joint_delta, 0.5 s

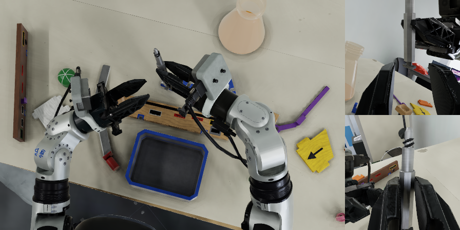R joints -58 -27 6 -5 42 57 38, 350 23 236, 38 92 -12, 91 -40 -15, 12. L joints -21 10 14 -12 -42 31 -48, 320 59 191, 49 -78 38, -86 -37 35, 29. Camera 102 -44 918, 25 6 -97, 22 -98 0

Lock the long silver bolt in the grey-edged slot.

R499502502497503490503488 L496499498499499501501499
